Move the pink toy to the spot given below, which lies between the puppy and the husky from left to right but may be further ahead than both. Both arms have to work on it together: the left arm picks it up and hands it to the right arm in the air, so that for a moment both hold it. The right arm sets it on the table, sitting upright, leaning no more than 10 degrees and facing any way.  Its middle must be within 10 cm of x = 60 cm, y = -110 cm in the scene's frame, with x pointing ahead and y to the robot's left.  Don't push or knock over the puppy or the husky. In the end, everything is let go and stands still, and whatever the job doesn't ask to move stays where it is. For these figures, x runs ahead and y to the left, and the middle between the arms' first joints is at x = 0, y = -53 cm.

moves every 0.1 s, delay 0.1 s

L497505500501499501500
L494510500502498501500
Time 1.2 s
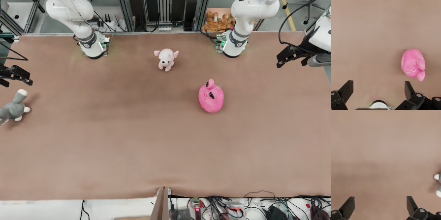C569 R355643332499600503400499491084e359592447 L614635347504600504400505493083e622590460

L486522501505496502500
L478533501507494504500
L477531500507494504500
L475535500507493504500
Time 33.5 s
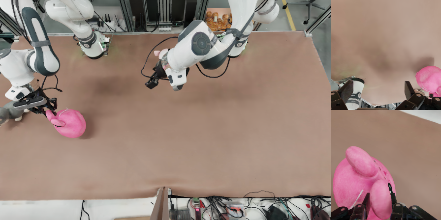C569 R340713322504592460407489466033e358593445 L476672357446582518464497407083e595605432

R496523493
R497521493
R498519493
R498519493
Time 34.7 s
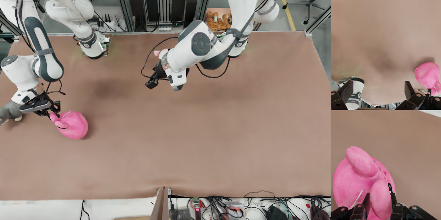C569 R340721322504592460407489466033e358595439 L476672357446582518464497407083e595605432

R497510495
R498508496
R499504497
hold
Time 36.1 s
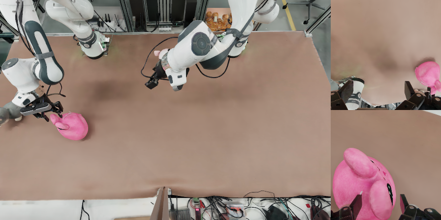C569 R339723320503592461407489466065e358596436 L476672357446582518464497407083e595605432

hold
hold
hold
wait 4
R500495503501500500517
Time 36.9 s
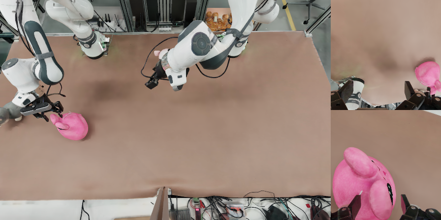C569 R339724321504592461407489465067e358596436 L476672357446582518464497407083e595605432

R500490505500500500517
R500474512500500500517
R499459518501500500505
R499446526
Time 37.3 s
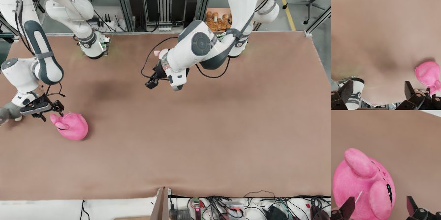C569 R338722320503592460407488465083e358596438 L476672357446582518464497407083e595605432

R499439533
R500449534
R501462533
R501480527
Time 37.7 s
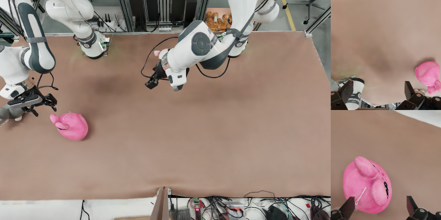C569 R338706323504591460407488464083e357592449 L476672357446582518464497407083e595605432

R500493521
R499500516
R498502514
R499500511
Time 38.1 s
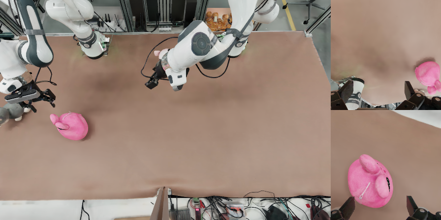C569 R338703327504592460407489464083e357591455 L476672357446582518464497407083e595605432

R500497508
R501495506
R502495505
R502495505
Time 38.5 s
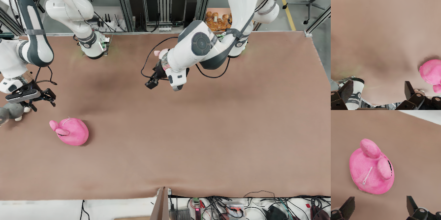C569 R338704328504592461407489465083e356591455 L476672357446582518464497407083e595605432

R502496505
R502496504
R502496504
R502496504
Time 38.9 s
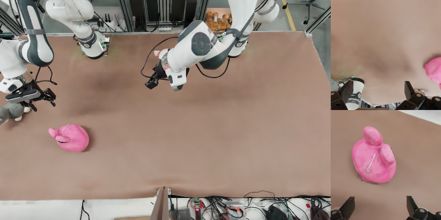C569 R338704328504592461407489465083e356591456 L476672357446582518464497407083e595605432

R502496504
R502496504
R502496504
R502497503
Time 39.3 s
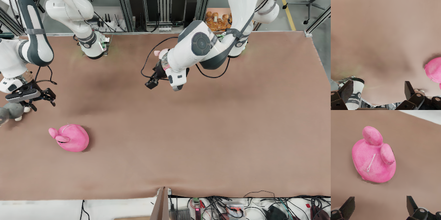C569 R338703329503592461407489465083e356590456 L476672357446582518464497407083e595605432

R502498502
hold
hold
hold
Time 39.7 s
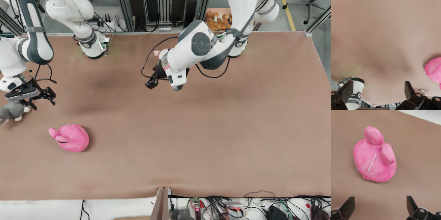C569 R338703330504592461407489465083e356590458 L476672357446582518464497407083e595605432

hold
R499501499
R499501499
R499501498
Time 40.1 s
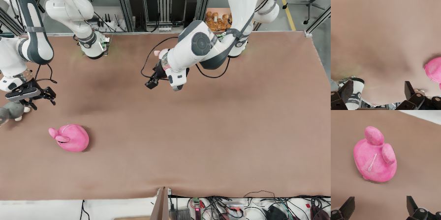C569 R338703330504592461407489465083e356590458 L476672357446582518464497407083e595605432

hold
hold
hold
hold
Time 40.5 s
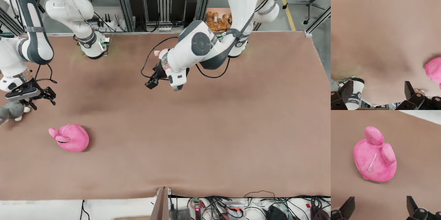C569 R338703330504592461407489465083e356590458 L476672357446582518464497407083e595605432

hold
hold
hold
hold
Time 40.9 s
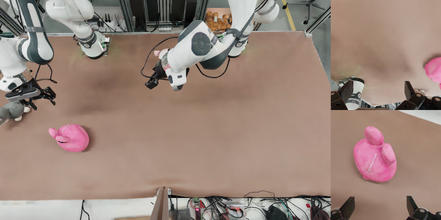C569 R338703330504592461407489465083e356590458 L476672357446582518464497407083e595605432

done
